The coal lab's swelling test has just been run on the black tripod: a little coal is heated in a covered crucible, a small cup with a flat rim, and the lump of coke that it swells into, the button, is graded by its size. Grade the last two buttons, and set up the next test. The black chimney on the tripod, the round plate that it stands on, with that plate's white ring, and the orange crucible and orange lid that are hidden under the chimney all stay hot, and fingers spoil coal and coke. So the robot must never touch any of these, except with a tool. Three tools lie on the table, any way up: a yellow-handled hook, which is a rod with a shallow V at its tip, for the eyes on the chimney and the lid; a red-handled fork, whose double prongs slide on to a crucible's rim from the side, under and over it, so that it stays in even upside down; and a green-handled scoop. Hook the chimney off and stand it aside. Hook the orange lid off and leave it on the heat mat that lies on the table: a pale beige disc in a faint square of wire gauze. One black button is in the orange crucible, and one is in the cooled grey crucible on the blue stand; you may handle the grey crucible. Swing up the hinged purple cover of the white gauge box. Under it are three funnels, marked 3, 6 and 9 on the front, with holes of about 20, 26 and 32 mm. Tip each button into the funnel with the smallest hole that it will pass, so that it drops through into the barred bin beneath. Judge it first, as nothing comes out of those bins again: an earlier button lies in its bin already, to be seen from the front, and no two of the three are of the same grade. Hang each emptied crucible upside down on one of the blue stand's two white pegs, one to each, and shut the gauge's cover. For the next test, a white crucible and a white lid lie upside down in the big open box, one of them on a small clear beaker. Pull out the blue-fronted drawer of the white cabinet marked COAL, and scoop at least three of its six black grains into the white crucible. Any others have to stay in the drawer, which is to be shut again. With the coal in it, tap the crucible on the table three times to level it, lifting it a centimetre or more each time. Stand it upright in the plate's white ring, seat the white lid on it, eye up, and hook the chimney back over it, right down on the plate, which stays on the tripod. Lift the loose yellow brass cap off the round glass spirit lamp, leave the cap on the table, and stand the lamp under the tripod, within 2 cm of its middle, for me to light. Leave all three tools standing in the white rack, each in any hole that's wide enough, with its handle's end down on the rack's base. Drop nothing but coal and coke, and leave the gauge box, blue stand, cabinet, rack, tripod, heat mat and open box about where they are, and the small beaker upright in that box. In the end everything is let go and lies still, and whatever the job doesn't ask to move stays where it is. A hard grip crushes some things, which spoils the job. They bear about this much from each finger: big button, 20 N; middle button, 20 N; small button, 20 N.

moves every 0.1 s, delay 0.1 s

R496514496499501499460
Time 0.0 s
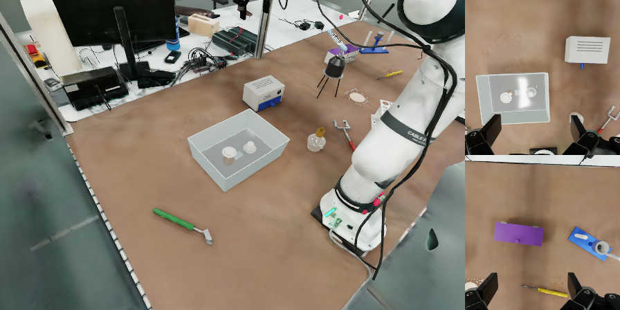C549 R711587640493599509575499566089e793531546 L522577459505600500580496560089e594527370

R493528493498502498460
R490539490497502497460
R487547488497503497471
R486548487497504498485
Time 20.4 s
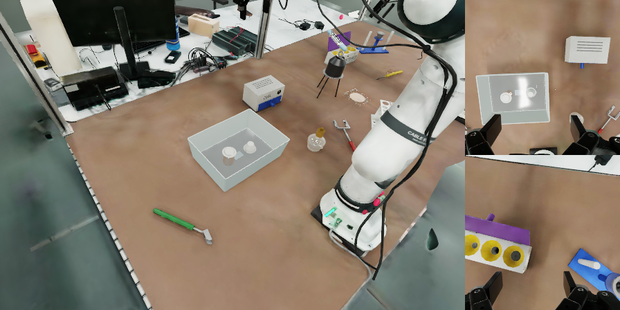C549 R723629651477595520567501574080e799529544 L522577459505600500580496560089e594527370

R559451501498510499500
R558449502498514499500
R540463498499511500500
R522478494499508500500
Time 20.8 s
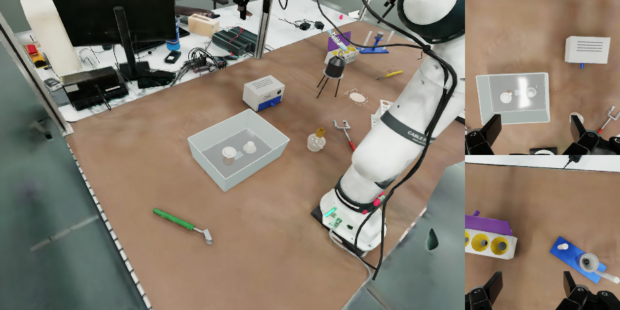C549 R738616654479595521573501568080e805527539 L522577459505600500580496560089e594527370

R508493490499505499500
R502501489498503499500
R501503489498503499500
R501503490499502499500
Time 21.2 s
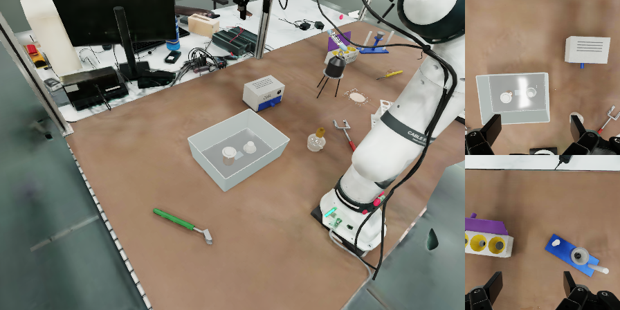C549 R741612655479595522575501566080e807526536 L522577459505600500580496560089e594527370

R501502490
R501502490
R501502490
R501502490
R501502490
R501502491
R501501492
R502499494
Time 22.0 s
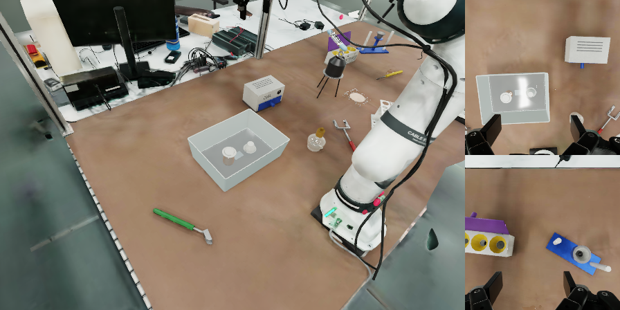C549 R741613653480596521576502565080e807526536 L522577459505600500580496560089e594527370

R503498495
R503498496
R503498497
R503499497
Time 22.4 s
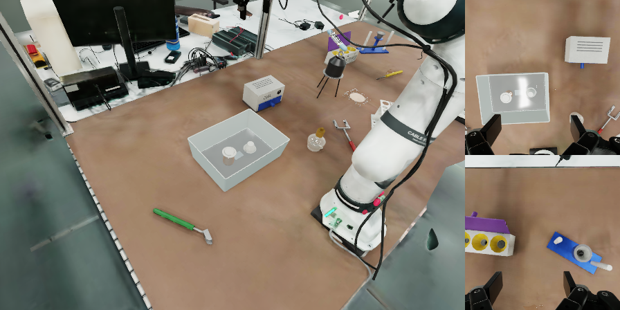C549 R741613653480596521577502564080e807526535 L522577459505600500580496560089e594527370

R502499498
R502499498
R502499498
R502499498
R502499498
R502499498
R502499499
R502500500
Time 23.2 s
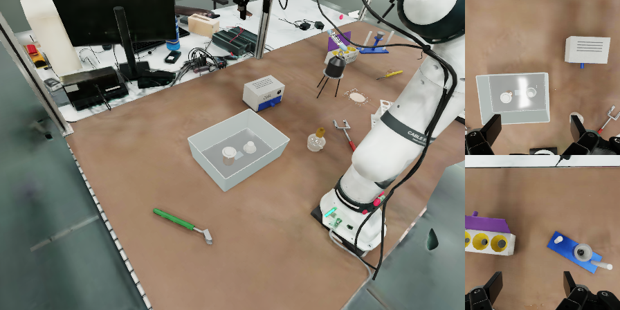C549 R741613652480596521577502564080e807526535 L522577459505600500580496560089e594527370

hold
R501501501
R501501501
R501500502
R499506507501493497500
R497512511503485494500
